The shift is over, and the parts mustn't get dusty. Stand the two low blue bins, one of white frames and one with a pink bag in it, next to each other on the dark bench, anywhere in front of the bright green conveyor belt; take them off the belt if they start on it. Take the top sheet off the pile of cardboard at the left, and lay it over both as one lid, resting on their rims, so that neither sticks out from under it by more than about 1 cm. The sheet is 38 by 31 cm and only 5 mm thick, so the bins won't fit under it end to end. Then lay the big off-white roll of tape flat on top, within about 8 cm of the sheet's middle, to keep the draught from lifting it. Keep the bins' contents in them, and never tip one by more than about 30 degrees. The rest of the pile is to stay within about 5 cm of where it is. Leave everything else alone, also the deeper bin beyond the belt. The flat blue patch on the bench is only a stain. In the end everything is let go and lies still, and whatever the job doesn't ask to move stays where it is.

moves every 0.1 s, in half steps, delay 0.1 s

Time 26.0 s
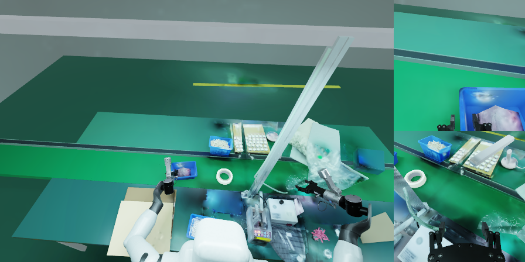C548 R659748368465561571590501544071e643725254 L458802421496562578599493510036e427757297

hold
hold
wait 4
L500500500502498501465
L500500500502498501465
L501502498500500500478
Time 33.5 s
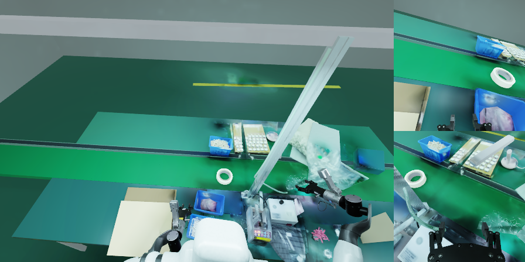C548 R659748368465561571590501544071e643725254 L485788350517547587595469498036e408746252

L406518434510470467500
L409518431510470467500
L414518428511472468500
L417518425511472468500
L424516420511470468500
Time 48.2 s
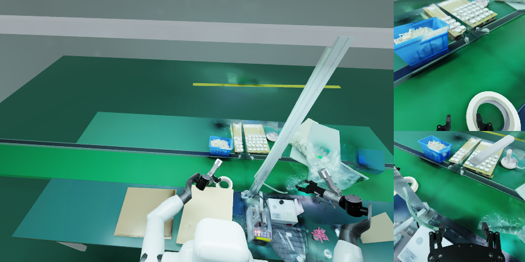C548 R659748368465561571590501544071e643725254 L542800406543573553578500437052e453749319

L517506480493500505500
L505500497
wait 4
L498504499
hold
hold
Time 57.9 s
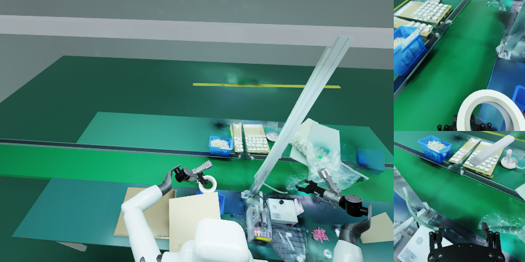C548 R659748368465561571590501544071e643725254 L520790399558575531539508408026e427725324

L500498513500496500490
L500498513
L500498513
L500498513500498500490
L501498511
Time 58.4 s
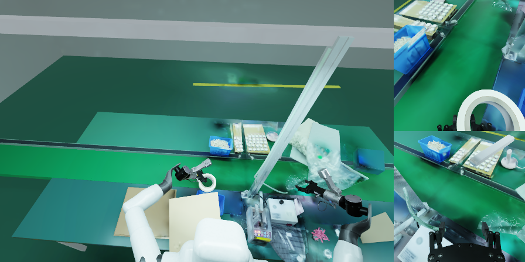C548 R659748368465561571590501544071e643725254 L520791402557575532541508409026e428725324

L501498511500496500490
L499498510
L501498508
L502500504
hold
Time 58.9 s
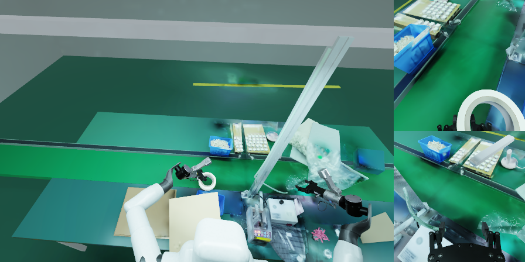C548 R659748368465561571590501544071e643725254 L519791405556576534543508410026e430725325

hold
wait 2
L483502520498490499490
L466506537494480498490
L453512547491474498490
L452514551491472498490
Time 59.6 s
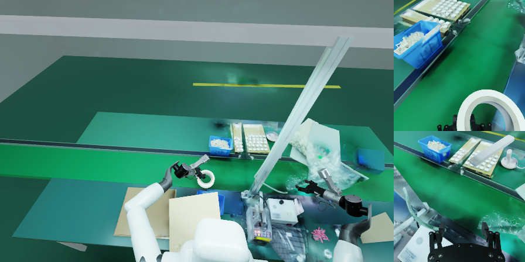C548 R659748368465561571590501544071e643725254 L515791410554576537551505414026e430726325

L461512540493476499490
L465522536493478499490
L464536540493478499490
L462538536493480499490
L478542520496488499490
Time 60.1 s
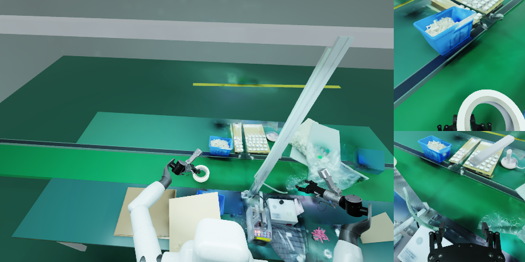C548 R659748368465561571590501544071e643725254 L505796421546578543568500427026e434728327

L491546511498494499490
L495548503497496500490
L494536500
L498528499
L500526497
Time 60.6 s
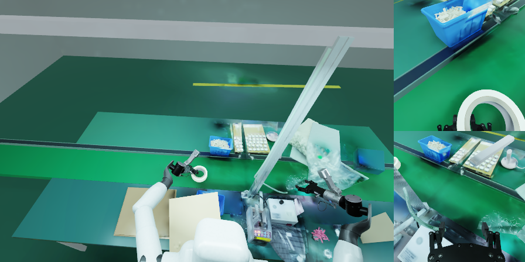C548 R659748368465561571590501544071e643725254 L502805425544578544572499431026e439731327

L501524496
L500520497
L501516496
L501516496
L500514497
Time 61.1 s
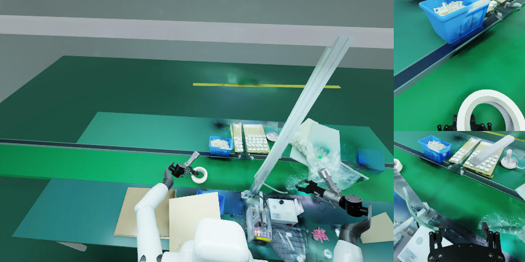C548 R659748368465561571590501544071e643725254 L502809425544578544572499431026e441733327

L500514497
L500514497
L501512496
L501508496
L500504497
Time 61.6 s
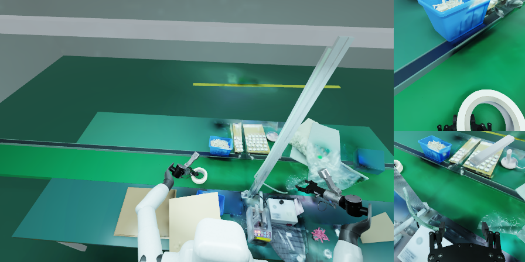C548 R659748368465561571590501544071e643725254 L502812424544578544572499431026e442733327

L500504497
hold
hold
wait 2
L500500500500498500521
L500500500500498500521
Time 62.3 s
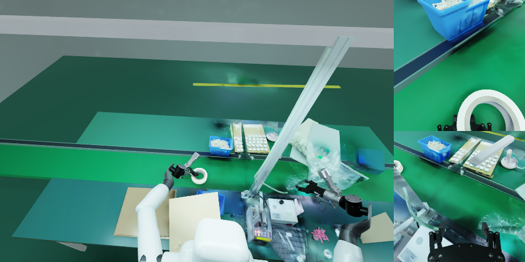C548 R659748368465561571590501544071e643725254 L502812424544578544572499431027e442734327

L501500498498500499517
hold
hold
hold
hold
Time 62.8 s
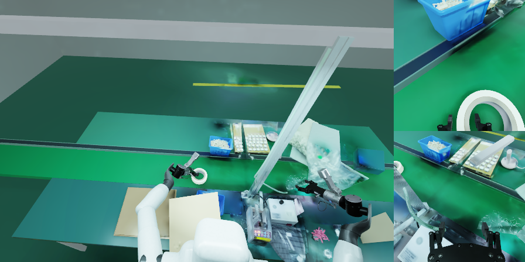C548 R659748368465561571590501544071e643725254 L502812424544578544572498431045e442734327

L489472488
L477442478
L452426467501494493500
L440424457497488485500
L431454455495484481500
L437472460495482478500
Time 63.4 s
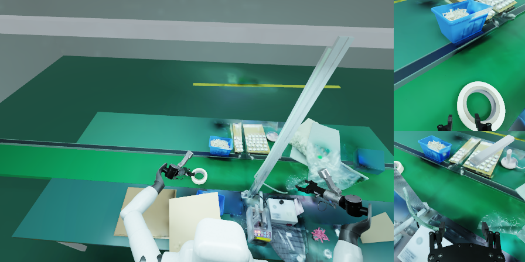C548 R659748368465561571590501544071e643725254 L493798416547576545576491435045e424731319

L446488465494484482500
L446486468494484482500
L444482464494484479500
L443486468496484483500
L445486466494484482500
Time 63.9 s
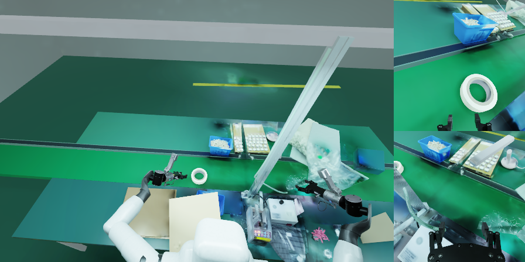C548 R659748368465561571590501544071e643725254 L481793408554569548581474447045e411730306

L443482462494484479500
L443486468496484483500
L446488465494484482500
L445484459494484479500
L446488465496486483500
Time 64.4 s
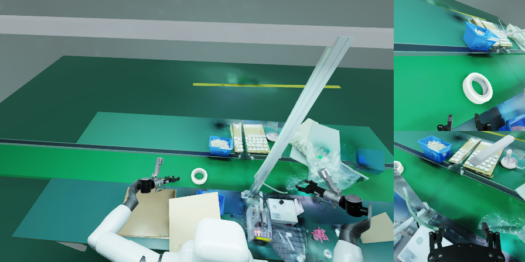C548 R659748368465561571590501544071e643725254 L466788398559561554581455462045e400725292

L450490460494486482500
L449488452492484478500
L452490454494486482500
L457492451494490482500
L460492442494490479500
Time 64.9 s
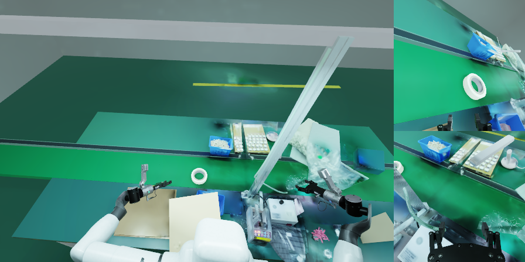C548 R659748368465561571590501544071e643725254 L455784388563551559574438475045e393715280

L460498445494488482500
L469502440495492481500
L474500431495494478500
L474504428492494478500
L484506429494496479500
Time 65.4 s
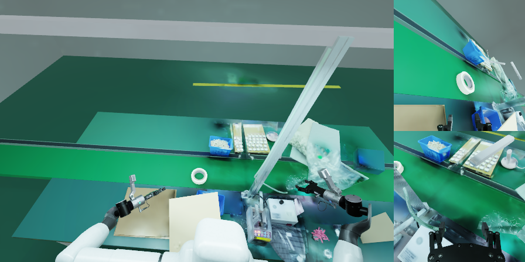C548 R659748368465561571590501544071e643725254 L447781373568540562561422483045e391703273

L492508425497498479500
L496508424498500480500
L497510448498500487500
L503510450498502487500
L510506438501502483500
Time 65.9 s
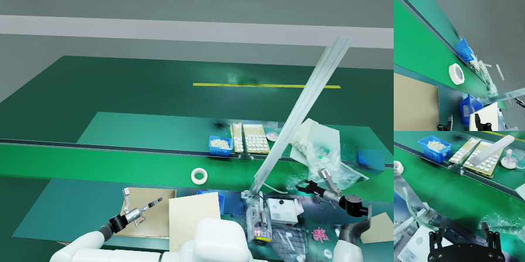C548 R659748368465561571590501544071e643725254 L447782357573528562546413485045e391698271

L511514428500502482500
L508512447499502489500
L508512450499502489500
L513508438501504483500
L514516428500504482500
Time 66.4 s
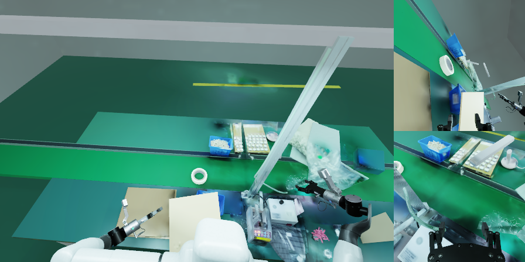C548 R659748368465561571590501544071e643725254 L450783342578516560533407482045e391699271

L507514451499502489500
L513520453498502493500
L520522449501502493500
L521526447499502492500
L516522456499502492500
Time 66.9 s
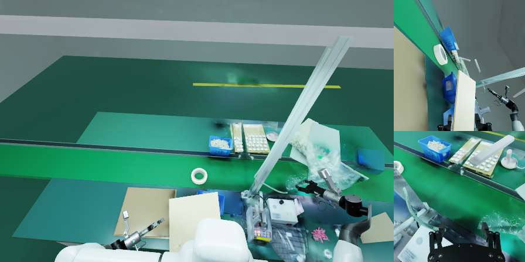C548 R659748368465561571590501544071e643725254 L454787328581508559522404481045e391705272

L508512475
L507512482
L510514482
L511516481
L507512485
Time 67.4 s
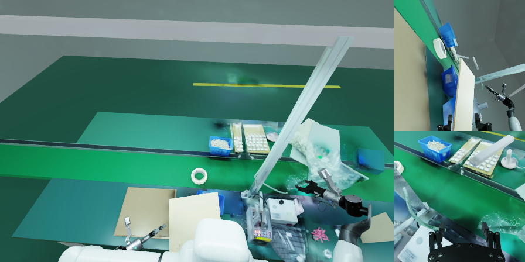C548 R659748368465561571590501544071e643725254 L457791322581505558520404481045e391709272

L506510487
L505508488
L503506490
L502506491
L504506493
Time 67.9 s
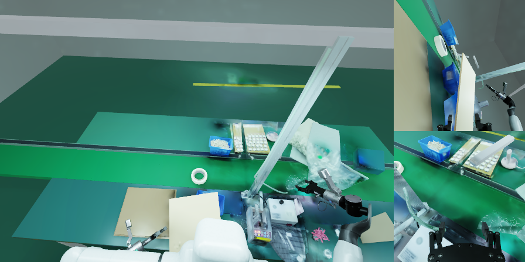C548 R659748368465561571590501544071e643725254 L458793319581505558520404482045e391711272

L505506491
L504504493
L501504496
hold
hold
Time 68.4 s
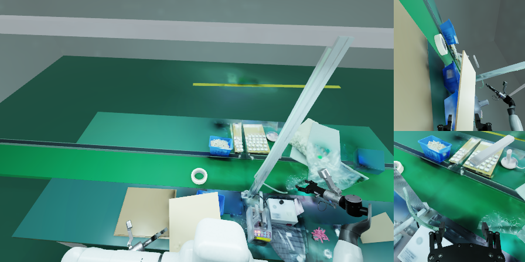C548 R659748368465561571590501544071e643725254 L459794318581505558519404482045e392713272

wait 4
L512502507501500496495
L527504515504502493495
L532502521505502491500
L524500521505502494500
L520500517
L511500512
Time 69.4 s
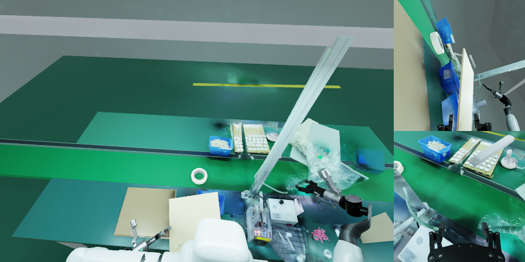C548 R659748368465561571590501544071e643725254 L465795321582500557515403479041e393718272

L511498509501500496500
L511498509
L511498509503500497500
L509500511
L509500511503500497500
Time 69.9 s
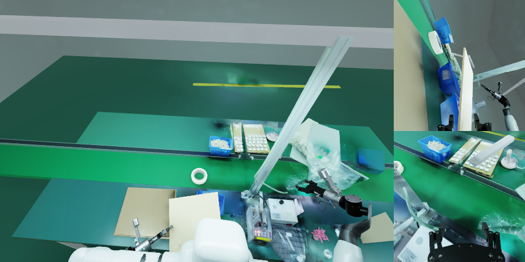C548 R659748368465561571590501544071e643725254 L467795322582498557512403478041e393720272

L508498509
L508498509
L505498507
L503498505e501506490
L502498504e501504490
